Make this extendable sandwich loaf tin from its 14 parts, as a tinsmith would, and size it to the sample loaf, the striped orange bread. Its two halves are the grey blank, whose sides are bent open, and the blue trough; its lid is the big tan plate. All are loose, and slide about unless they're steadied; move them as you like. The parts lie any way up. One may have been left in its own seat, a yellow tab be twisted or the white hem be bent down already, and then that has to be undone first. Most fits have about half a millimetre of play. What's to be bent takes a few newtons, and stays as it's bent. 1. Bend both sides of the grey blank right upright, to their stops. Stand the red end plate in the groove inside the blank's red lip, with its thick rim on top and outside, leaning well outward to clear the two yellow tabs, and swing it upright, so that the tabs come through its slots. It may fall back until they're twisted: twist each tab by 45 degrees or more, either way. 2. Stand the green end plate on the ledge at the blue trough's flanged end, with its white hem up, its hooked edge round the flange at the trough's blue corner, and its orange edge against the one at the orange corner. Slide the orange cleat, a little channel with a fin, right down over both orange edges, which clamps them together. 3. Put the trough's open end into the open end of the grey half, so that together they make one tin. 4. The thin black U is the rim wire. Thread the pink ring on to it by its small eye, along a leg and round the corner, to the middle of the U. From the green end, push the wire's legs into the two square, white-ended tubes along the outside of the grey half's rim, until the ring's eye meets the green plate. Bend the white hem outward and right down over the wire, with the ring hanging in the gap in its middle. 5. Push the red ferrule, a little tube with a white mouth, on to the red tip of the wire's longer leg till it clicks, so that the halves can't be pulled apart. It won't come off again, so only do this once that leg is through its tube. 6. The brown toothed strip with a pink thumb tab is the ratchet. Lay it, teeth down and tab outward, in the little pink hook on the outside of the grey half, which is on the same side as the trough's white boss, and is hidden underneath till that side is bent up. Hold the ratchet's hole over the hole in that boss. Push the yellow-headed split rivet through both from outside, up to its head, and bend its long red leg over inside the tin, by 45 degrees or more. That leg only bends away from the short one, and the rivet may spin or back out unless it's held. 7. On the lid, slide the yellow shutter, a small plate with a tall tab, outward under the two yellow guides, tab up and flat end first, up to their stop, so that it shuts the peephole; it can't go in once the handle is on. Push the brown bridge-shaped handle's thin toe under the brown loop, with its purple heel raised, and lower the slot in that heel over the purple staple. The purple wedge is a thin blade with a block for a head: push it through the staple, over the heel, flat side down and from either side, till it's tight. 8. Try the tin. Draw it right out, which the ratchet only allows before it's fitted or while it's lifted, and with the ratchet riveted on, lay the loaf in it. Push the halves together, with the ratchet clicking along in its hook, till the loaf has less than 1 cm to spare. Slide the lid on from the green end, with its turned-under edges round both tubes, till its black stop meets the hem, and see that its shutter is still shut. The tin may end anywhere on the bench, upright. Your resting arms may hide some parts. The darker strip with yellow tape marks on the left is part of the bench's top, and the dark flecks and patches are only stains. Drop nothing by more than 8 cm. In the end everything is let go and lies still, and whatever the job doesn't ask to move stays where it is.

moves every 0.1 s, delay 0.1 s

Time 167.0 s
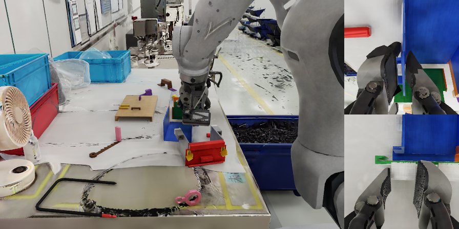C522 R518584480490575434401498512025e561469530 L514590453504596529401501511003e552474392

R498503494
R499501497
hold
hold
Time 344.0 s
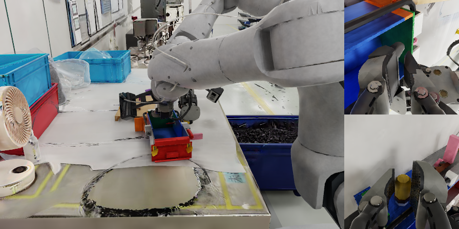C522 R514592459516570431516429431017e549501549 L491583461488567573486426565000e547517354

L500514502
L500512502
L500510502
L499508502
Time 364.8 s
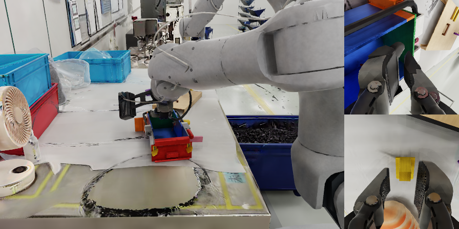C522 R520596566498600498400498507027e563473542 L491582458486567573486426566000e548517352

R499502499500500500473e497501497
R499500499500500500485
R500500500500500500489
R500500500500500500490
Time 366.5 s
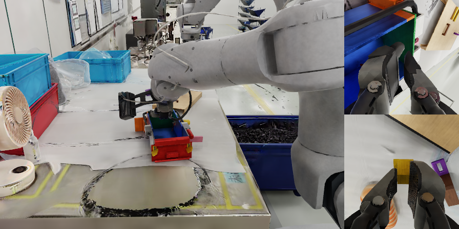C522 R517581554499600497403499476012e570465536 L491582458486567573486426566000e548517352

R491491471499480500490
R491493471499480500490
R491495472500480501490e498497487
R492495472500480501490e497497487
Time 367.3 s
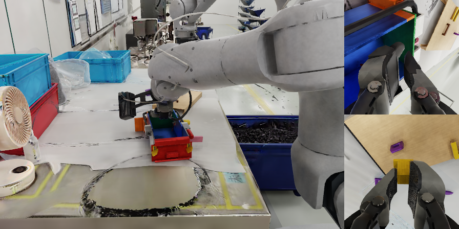C522 R510577533500600497432498427012e568463528 L491582458486567573486426566000e548517352

R493504472500480500490
R492507472500480500490
R494511475500483499490
R495512480500486500490
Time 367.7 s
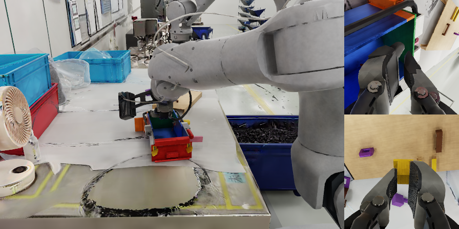C522 R507580523502600497454498411012e565464524 L491582458486567573486426566000e548517352

R497510485500490500490
R498510491500495500490
R498510495500497500490
R499510497
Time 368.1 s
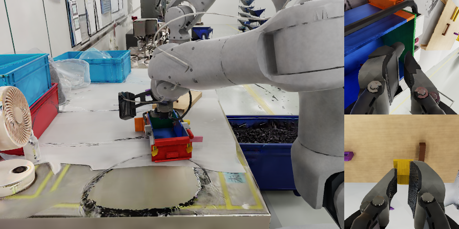C522 R506584519502600497462498407012e562466523 L491582458486567573486426566000e548517352

R499508497
R499506497500498500490
R499506497
R498506498
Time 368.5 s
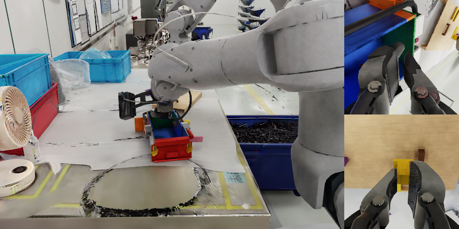C522 R506587519502600497464498407012e560468523 L491582458486567573486426566000e548517352

R499506498
R499504498
R499502498
R499500498
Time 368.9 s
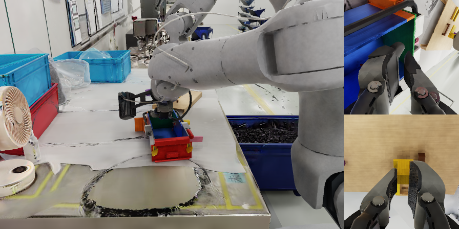C522 R506589519503600497464498407012e559469522 L491582458486567573486426566000e548517352

R499500498
R499500498
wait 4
R499501500
R498503500499499499490
R498506500
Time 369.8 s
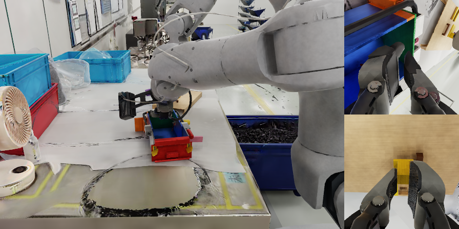C522 R505589518502600497465498406012e558469522 L491582458486567573486426566000e548517352

R498508501
R499507501
R499505501
R499503501
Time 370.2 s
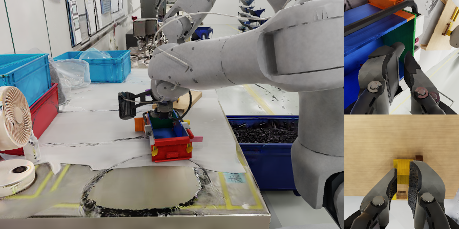C522 R504591518503600496465498406012e556471523 L491582458486567573486426566000e548517352

R499502501
R497502501
R496502502
R495502503
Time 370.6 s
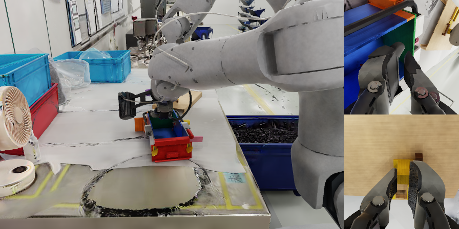C522 R503592518503600496465497406012e555472523 L491582458486567573486426566000e548517352

R494502504
R492502505
R490502506
R490502507
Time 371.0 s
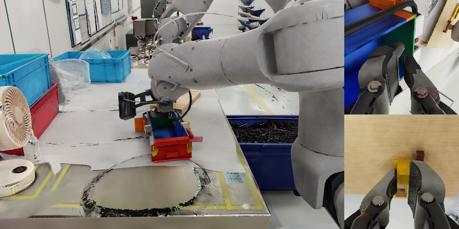C522 R499592519503600496465497406012e554473523 L491582458486567573486426566000e548517352

R492502506
R494502505
R497502504
R498502505
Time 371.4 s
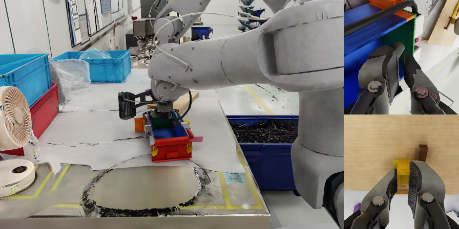C522 R496592520503600496465497406012e552475523 L491582458486567573486426566000e548517352

R497502505
R496502505
R496502505
R498502505
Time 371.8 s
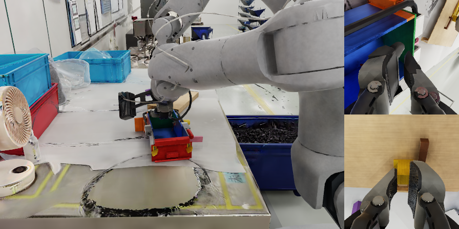C522 R495592521503600496465497406012e552476523 L491582458486567573486426566000e548517352

R500502504
R501502503
R502502503
R502502503
R501502503
R501502503
R502502503
R499501504500501499490
R496501504
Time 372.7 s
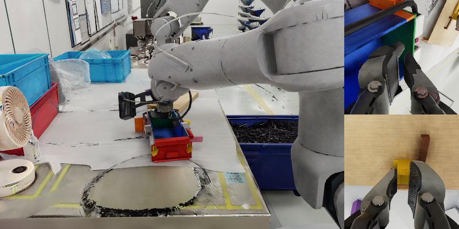C522 R494592521503600496465497406012e551477523 L491582458486567573486426566000e548517352

R494501504500502500490
R495501503
R495501503500502499490
R495501503
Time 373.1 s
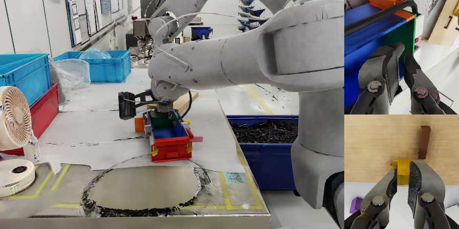C522 R492592522503600495464497407012e550478523 L491582458486567573486426566000e548517352

R495501503
R498501502
R500501502
R501501502
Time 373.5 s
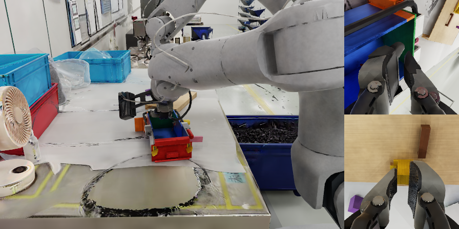C522 R490592522503600495463497407012e549479523 L491582458486567573486426566000e548517352

R501501502
R501501502
R501501502
R501501502
hold
R501501502501501500514
R501501501501501500513
R501501501500501500511
hold
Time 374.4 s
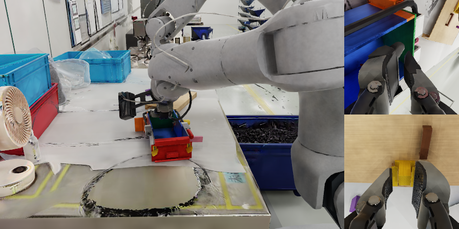C522 R490592522503600496462497407023e549479523 L491582458486567573486426566000e548517352

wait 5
R500496500
R500492500
R499481506500501500500
R499474511500503500500
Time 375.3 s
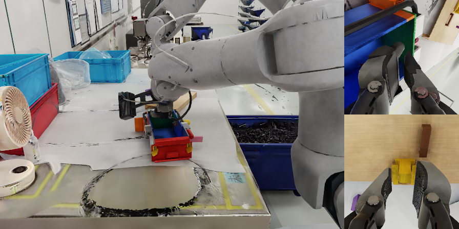C522 R491589523504600495462497408024e551478524 L491582458486567573486426566000e548517352

R498480524501507502500
R498490533501510504500
R501496533500510504500
R501497533501507507500
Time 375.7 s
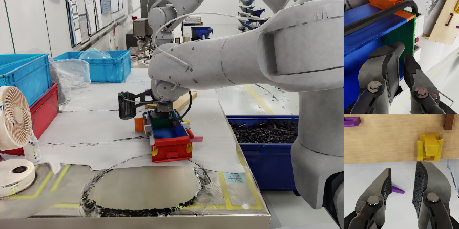C522 R491584534499600496451496413024e555474528 L491582458486567573486426566000e548517352

R500497535502506510500
R501497529502505508500
R502498513498525504500
R500498502494545502500e506501515
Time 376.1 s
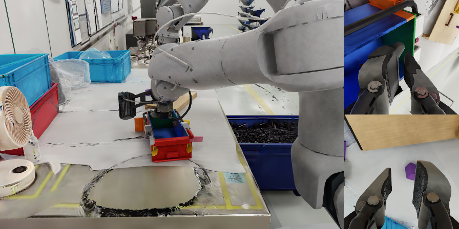C522 R491583545488599500435492424024e559472533 L491582458486567573486426566000e548517352

R500499498493551501500e504502513
R499499497492552502500
R499499498493551502500
R500499499493553501500
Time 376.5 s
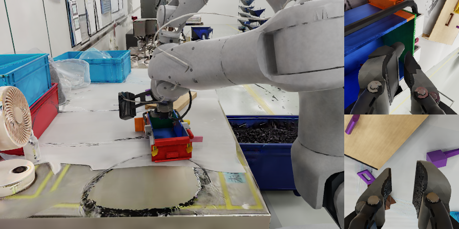C522 R490583544485599498402485490024e559472535 L491582458486567573486426566000e548517352

R501499501494556500500e492496469
R501500502494559500500e491498466
R500499503494563500500e491499469
R501499502493567500500e493500476
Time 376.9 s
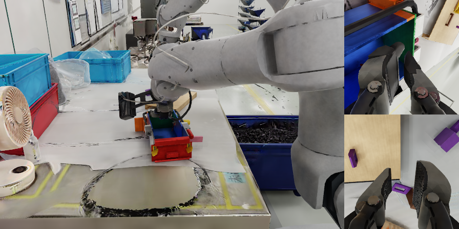C522 R490583544483599500417486554024e558471528 L491582458486567573486426566000e548517352

R501500501492570500500e496501485
R503500500491571499500e498501495
R504500499490571499500
R504500498490568500500
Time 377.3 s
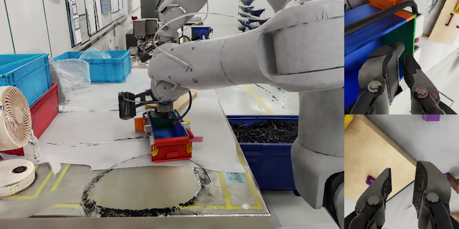C522 R490583546484599505488493599024e556471525 L491582458486567573486426566000e548517352

R502500496491561500500
R501500496492553500500
R499498512496531497515e499507518
R499497529498511493515e495513523
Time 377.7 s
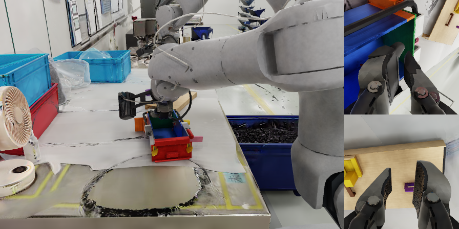C522 R492583547490599506558501582029e556473528 L491582458486567573486426566000e548517352

R498497535497505492510
R499499538499508495500
R499499539500511498500
R500499535500510499500
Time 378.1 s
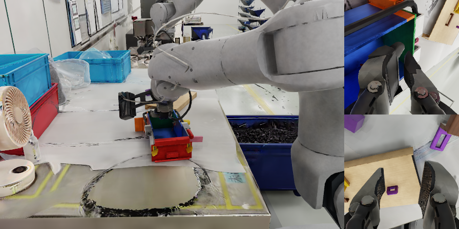C522 R492581562498600503566499575038e554478535 L491582458486567573486426566000e548517352

R499499523500506499500
R500499518500506499500
R500499517500506500500
R500500518501506500500
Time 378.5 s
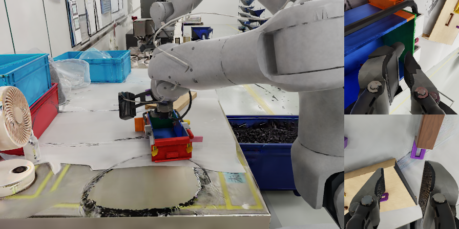C522 R492581570499600503573498569038e554481539 L491582458486567573486426566000e548517352

R500500515500505500500
R500500512500503500500e502505509
R500500510500503500500
R499499505
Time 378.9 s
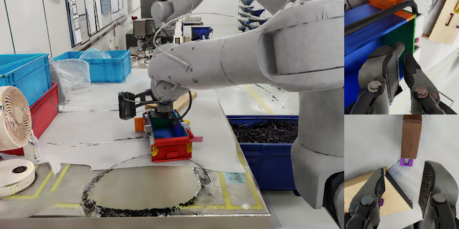C522 R493581575500600504576498565038e554482542 L491582458486567573486426566000e548517352

R498499505500502500500
R499500506
R499500506500502500500
R500500506
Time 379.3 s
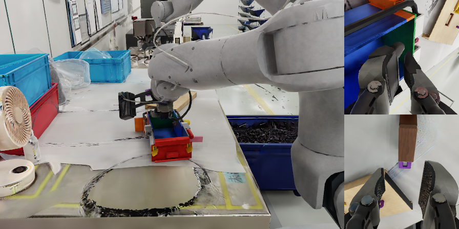C522 R493581577500600503578498563038e554483543 L491582458486567573486426566000e548517352

R500500504
hold
hold
hold
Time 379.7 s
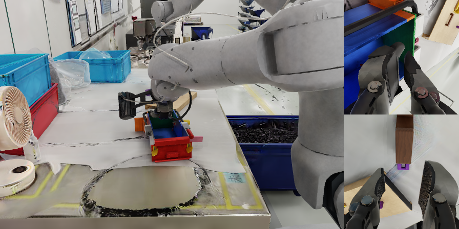C522 R493581578500600503578498562038e554485544 L491582458486567573486426566000e548517352

R500512500
R500521500500501500500
R500524499
R500517499
R499514499
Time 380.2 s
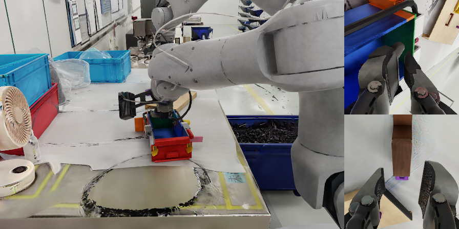C522 R493588579501600503579497561038e552488545 L491582458486567573486426566000e548517352

R498512498
R499511498
R499508499
R499507499
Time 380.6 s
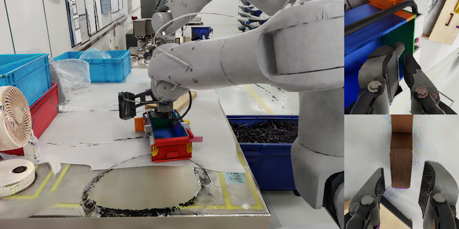C522 R493592579501600503579497561038e551490545 L491582458486567573486426566000e548517352

R498506499
R498506498
R498506498
R499506498
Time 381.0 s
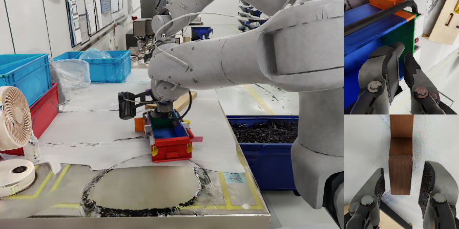C522 R493595579501600503579497561038e551491545 L491582458486567573486426566000e548517352

R499503499500500500462
R499501499500500500462
R498500499500500500475
R499500498500500500477
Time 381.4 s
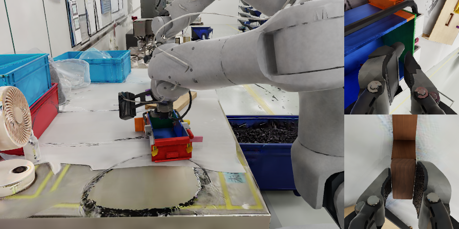C522 R493595579501600504579497561024e550492545 L491582458486567573486426566000e548517352

R499500498500500500477
R499500498499500500477
Re502501504
hold
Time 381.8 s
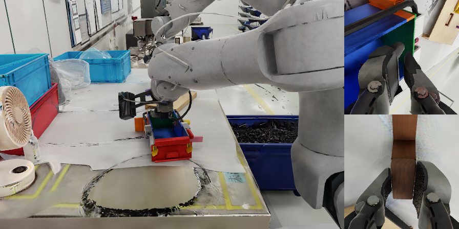C522 R492595578501600503579497561024e550492546 L491582458486567573486426566000e548517352

hold
hold
hold
R500491500
R500483500
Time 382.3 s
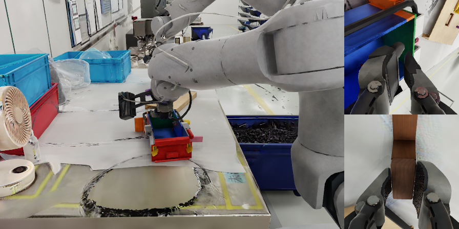C522 R493595578501600502579498561024e551491546 L491582458486567573486426566000e548517352

R499477501
R499476502
R499484502501477501490
R499493502501455501490
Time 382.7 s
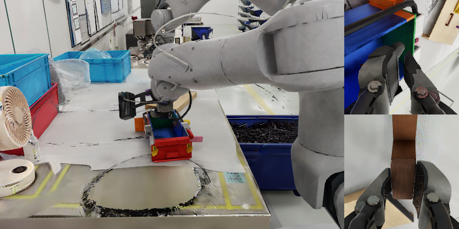C522 R492587578500600503570499572024e553488546 L491582458486567573486426566000e548517352

R501498501501449500490
R501499501501448500490e504500507
R500499501501448500490e505500509
R498499498499449500490
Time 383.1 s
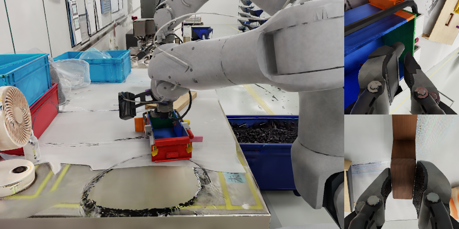C522 R492587578498600503499497600024e553487546 L491582458486567573486426566000e548517352

R499499499499449500490
R499499501500448501490
R503496487501466498490
R507494471501485496490e507489499
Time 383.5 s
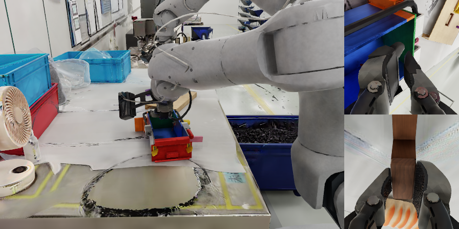C522 R493587576498600500438499578024e554486547 L491582458486567573486426566000e548517352

R506492463502489496490e507487497
R502494472500492498490
R504494475502492498490
R506493471504490497490
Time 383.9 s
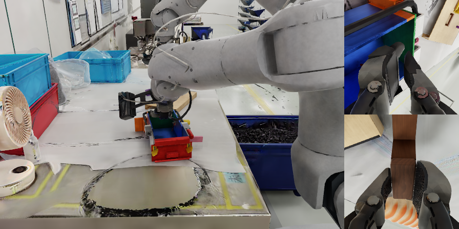C522 R495586565503600502428501570024e556482544 L491582458486567573486426566000e548517352

R506492463504488497490e503488489
R503493474503491498490e504493497
R503494473502491499490
R505494471504490499490
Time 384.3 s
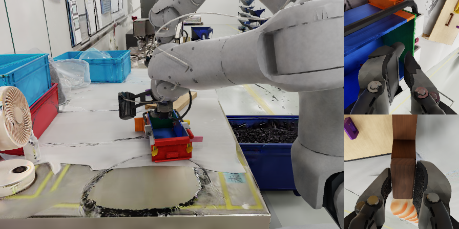C522 R497584553507600507420501560024e557478540 L491582458486567573486426566000e548517352

R507492463504488499490
R504493475503491499490
R503495477503492500490
R504496477504492500490e503494494
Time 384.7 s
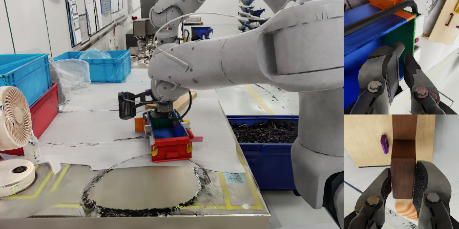C522 R499582541507599512413500549024e557475535 L491582458486567573486426566000e548517352

R504496474503491500490e503495495
R502496479502493501490
R502497485502494501490
R500502491501496501490
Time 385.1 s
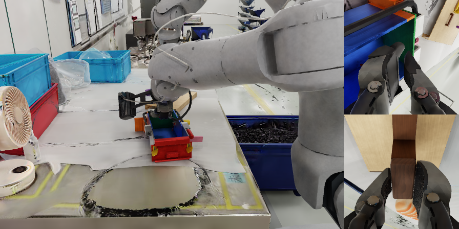C522 R501581532506598516408499540024e557473533 L491582458486567573486426566000e548517352

R499506495
R499507498
R500507498
R499506499501499500490
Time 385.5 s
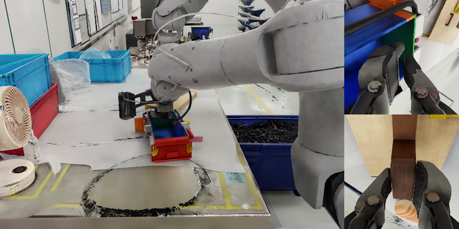C522 R501583531505599516408499539024e557474532 L491582458486567573486426566000e548517352

R499505499
R499505498
R498505498
R498503499
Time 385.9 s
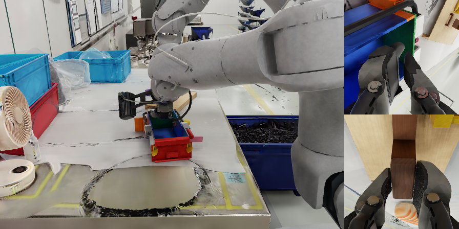C522 R501586530506598517408499539024e556474532 L491582458486567573486426566000e548517352

hold
R498499500
R498499500
hold
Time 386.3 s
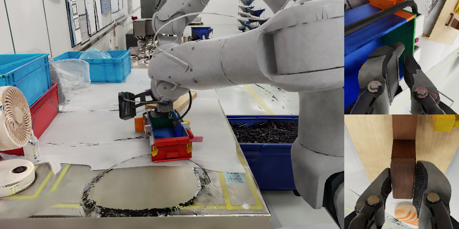C522 R501586530506598517408499539024e555475531 L491582458486567573486426566000e548517352

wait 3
R499502500502499499490
R499505500504500498490
R500505499503500498490
R500504498
